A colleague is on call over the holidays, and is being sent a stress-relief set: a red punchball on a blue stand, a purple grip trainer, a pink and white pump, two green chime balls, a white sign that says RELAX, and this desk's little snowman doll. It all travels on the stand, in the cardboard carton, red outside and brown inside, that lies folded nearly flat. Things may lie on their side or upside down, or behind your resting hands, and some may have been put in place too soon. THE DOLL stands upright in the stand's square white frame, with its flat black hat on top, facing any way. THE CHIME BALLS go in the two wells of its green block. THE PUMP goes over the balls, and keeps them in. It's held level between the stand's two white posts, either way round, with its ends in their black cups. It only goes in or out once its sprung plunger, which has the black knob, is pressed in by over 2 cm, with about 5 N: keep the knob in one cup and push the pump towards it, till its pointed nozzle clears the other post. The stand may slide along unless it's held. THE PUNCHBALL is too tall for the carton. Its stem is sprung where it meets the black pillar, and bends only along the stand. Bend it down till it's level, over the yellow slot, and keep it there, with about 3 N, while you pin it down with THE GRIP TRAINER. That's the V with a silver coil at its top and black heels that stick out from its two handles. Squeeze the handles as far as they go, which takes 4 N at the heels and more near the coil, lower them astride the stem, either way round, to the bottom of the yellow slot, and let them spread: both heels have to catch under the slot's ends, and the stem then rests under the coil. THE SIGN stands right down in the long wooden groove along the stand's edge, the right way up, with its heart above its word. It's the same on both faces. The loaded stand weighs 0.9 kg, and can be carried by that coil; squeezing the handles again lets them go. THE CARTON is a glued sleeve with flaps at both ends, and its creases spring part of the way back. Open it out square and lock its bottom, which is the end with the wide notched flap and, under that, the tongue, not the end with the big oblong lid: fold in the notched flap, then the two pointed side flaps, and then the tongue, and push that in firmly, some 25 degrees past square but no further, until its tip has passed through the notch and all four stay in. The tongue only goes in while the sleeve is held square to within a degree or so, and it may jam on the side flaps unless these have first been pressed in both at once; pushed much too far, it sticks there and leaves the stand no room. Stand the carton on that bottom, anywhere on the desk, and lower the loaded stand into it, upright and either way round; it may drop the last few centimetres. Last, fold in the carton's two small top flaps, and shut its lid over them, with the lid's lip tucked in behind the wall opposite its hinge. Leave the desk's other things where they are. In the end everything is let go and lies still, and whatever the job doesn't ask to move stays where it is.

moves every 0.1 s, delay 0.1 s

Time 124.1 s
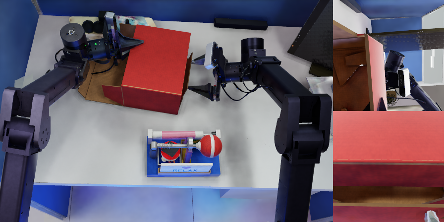C565 R530698376407534511513505599087 L496685393597498524499400496003

R485502505 L510513494495503501498
R486503505501502502500 L510514494496503501498
R482503504 L510514493496503501498
R484503504 L511513492496503501498
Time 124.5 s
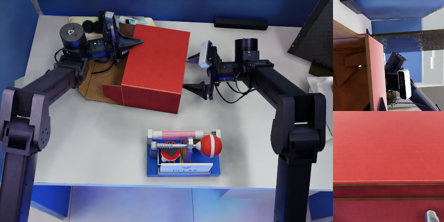C565 R525698377405530512514506599087 L496685394597498525499400496003

R484503503502500500500 L512514492496504501498
R483504503 L513514491495504501498
R482504502 L514513490495504501498
R485504501 L514513490495505501498
